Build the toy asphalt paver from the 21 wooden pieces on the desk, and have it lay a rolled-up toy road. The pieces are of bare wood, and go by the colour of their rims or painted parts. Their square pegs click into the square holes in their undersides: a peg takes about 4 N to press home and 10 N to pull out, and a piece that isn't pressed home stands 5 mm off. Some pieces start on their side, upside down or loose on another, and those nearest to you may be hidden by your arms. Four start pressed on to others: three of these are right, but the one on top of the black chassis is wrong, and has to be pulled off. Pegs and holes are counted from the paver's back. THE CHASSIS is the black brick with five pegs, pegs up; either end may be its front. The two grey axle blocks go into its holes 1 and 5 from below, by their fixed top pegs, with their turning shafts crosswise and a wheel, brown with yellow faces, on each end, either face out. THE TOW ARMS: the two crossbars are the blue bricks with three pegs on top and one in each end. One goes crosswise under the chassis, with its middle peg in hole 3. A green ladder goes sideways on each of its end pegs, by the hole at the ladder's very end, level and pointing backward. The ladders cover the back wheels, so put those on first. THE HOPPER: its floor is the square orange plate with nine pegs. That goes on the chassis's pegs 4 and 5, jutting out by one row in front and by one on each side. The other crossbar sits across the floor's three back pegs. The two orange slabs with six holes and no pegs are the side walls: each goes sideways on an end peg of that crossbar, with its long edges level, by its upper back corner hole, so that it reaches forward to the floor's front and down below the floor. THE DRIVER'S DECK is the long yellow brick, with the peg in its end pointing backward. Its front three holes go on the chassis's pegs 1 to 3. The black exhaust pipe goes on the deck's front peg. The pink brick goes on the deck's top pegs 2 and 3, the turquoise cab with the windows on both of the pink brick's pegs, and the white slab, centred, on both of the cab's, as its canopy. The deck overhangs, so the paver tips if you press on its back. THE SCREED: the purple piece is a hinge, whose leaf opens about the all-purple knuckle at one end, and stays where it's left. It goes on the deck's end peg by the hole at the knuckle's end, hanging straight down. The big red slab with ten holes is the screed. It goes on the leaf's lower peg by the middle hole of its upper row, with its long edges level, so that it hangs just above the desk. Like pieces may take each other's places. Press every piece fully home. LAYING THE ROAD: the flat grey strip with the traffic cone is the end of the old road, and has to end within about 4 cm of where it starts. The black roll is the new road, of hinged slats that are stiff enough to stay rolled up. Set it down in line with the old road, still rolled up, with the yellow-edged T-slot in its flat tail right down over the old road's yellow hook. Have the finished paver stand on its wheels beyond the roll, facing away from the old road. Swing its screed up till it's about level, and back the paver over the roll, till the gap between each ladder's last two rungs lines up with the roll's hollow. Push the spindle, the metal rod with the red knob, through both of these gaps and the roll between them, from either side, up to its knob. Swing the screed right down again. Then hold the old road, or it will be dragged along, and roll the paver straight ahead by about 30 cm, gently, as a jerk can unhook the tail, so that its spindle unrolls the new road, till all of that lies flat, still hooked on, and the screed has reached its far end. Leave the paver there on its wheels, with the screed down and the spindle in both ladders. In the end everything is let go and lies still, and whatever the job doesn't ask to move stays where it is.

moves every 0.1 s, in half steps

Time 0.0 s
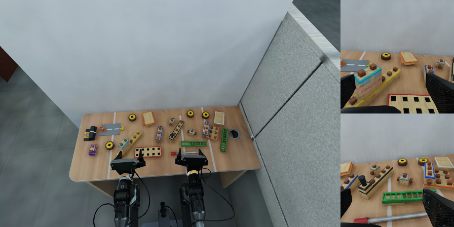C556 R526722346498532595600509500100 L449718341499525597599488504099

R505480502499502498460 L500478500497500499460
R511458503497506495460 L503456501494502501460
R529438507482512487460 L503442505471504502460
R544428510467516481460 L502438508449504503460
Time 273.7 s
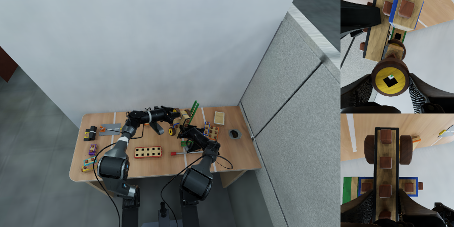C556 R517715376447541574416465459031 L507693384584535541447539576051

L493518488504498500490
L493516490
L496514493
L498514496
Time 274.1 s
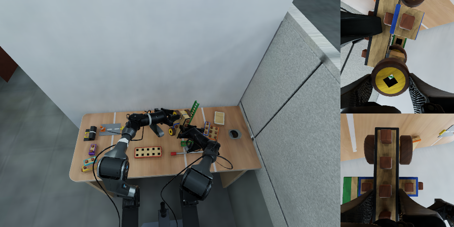C556 R517715376447541574416465459031 L507696382585534540448538577051

L502516499
L502514499
L499512498
L497510499
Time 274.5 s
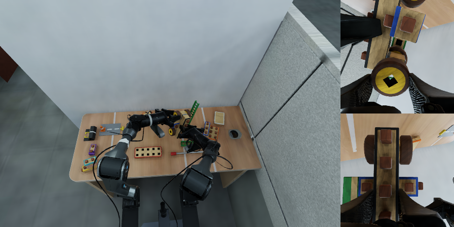C556 R517715376447541574416465459031 L508697382585533541448537577051

L497510499
L497508499
L497508499
L497506499
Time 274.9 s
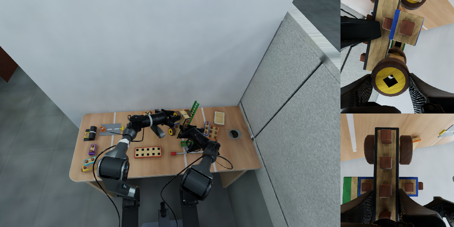C556 R517715376447541574416465459031 L508697382584534541447538576051

L497504499
hold
hold
L500496500
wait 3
L497498499
hold
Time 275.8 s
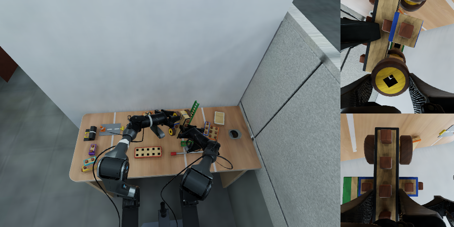C556 R517715376447541574416465459031 L508698382584534542447537576051

L500500500
L504502503
L506504503
L510506506
L507504505
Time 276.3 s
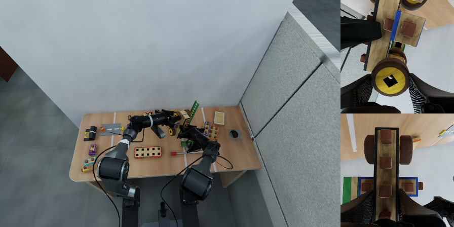C556 R517715376447541574416465459031 L508698382584534542447537576051

L503506505
L503506505
L503506505
L503506505
L503506505
L503504505
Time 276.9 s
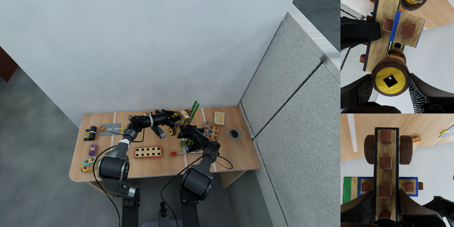C556 R518716376447541574416465460031 L508698382584534542447538576051

L502502504
hold
hold
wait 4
R485494492503492501490 L510506501
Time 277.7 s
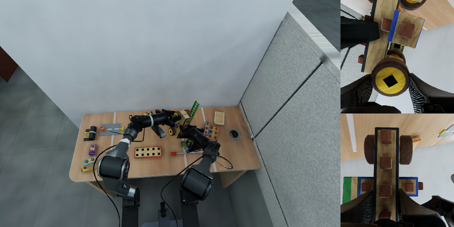C556 R517715376447541574416464459031 L509698383584534542447538576051

R468490483505482502490 L522512502500502500490
R457486476505476502490 L522516499498504501490
R444482469508470502490 L521518497
R446482472508470502490 L516516496
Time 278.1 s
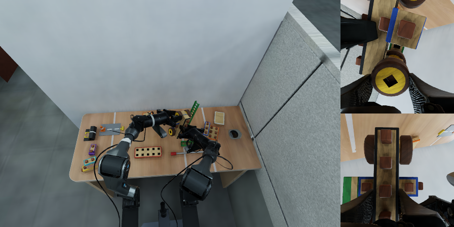C556 R517715376446541574416464459031 L510699383584534542447537576051

R448482471510472501490 L515514494
R446482472510472501490 L515514494
R446482472510472501490 L513514495496504500490
R446482472510472501490 L513514495496504500490
R459486479507478501490 L511512496
R469490485507484501490 L508508498497502499490
R475492488504486500490 L506506499
R481492490504490500490 L506506499
R485494494504492500490 L504504500
R491496496503494501490 L502504499497500499490
R495496498502496499490 L502502499
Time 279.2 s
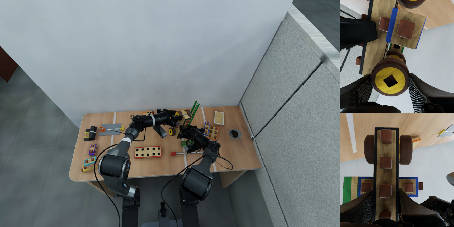C556 R517715376447541574416464459031 L511699383584534542447537577051

R498498501502498499490 L500500500
R503500501502502499490 L498500501499498498490
R501500502
hold
hold
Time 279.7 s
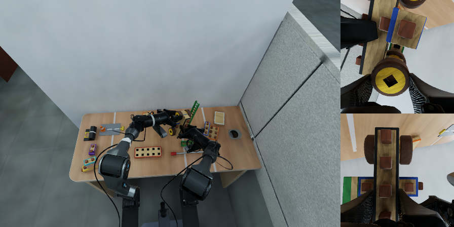C556 R518715376447541574416465459031 L511699383584534542447537576051

hold
hold
L498502501500500500524
L500502500500500500524
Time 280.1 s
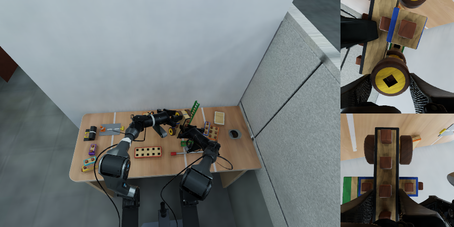C556 R517715376447541574416464459031 L511699383584533542447537577062

L500502500500500500520
hold
L499504498
R503498501 L499504498
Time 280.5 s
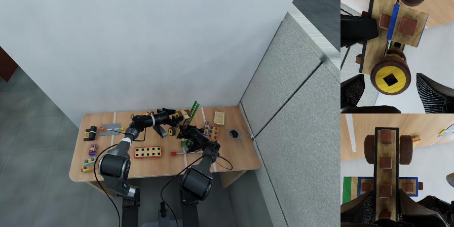C556 R517716376447541574416464459031 L511699384584533542447537577073

hold
hold
hold
L478492489
L456484478
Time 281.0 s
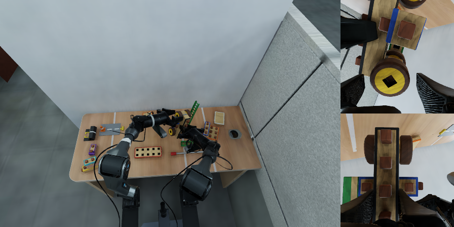C556 R517715376447541574416465459031 L509699383584533543447537576073

L456492460517518518500
L468502445535538535500
R523494497498504496490 L487506455531534531500
R546488493498510492490 L495500471521522518500
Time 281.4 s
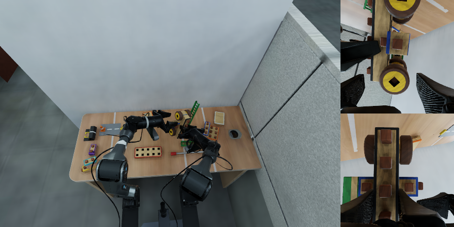C556 R519715375449542575415466461031 L504701377584540536453521586073

R586476487496518489490 L517510477533536528500
R616466483496524484490 L535528472553556544500
R632462479495528482490 L544548464571578555500
R634462475494528481490 L545560462575586559500
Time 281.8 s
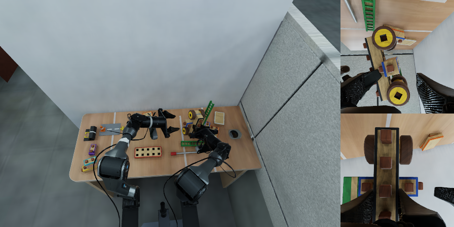C556 R538710373464547581407474474031 L508706374583551524479489597073

R634464475494528481490 L539562463577592554500
R634464475494530481490 L535560465576594552500
R637466476492530481490 L528560469576596548500
R639468475493532483490 L525558471575598546500
